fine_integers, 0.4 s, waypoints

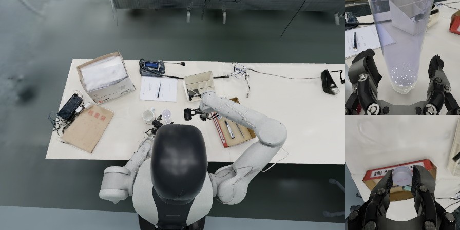R 396 -180 227, 1 2 -100, 99 10 1, 32. L 408 48 99, 86 -52 -5, -52 -86 0, 84. Camera 50 2 1277, 31 0 -95, 2 -100 0
39576,-17970,22699,-21026,-23269,-264,3185,40807,4778,9866,19644,-5465,18753,8404

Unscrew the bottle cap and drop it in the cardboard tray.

38343,-29359,19147,-20883,-23295,-165,0,36314,7529,10759,19704,-5420,18718,8466
